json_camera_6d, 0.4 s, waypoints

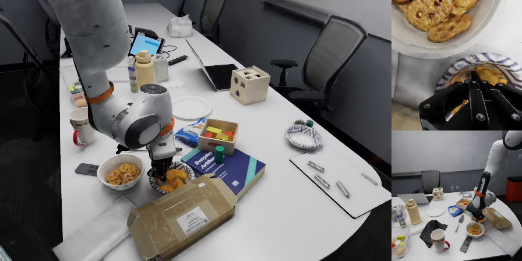R -112 160 845, -2 78 62, 45 -55 70, 1. Camera 655, 3 -80 -59
{"arm": {"position": [-0.112, 0.160, 0.845], "rotation": [-0.893, -0.295, 0.341, 0.450, -0.549, 0.704], "gripper": 0.001}}

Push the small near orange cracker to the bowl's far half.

{"arm": {"position": [-0.107, 0.163, 0.854], "rotation": [-0.882, -0.299, 0.364, 0.471, -0.541, 0.697], "gripper": 0.000}}
